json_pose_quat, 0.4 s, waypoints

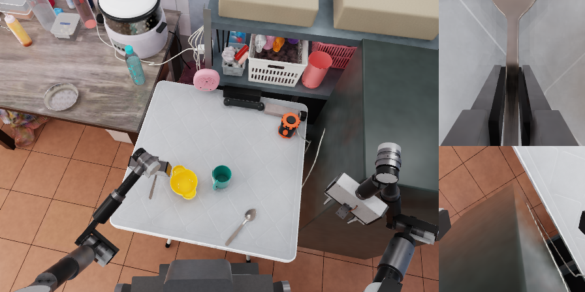R 293 -428 326, -4 5 -100, 69 73 1, 82. L 538 222 45, 15 -3 -99, -18 -98 1, 7. Camera 43 -24 1313, 44 -2 -90, -1 -100 2
{"right": {"position": [0.293, -0.428, 0.326], "rotation": [0.028, -0.369, -0.929, -0.016], "gripper": 0.082}, "left": {"position": [0.538, 0.222, 0.045], "rotation": [0.009, 0.993, -0.090, 0.075], "gripper": 0.007}}

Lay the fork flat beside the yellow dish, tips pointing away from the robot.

{"right": {"position": [0.293, -0.428, 0.327]}, "left": {"position": [0.539, 0.226, 0.018], "rotation": [0.007, 0.993, -0.088, 0.073], "gripper": 0.000}}
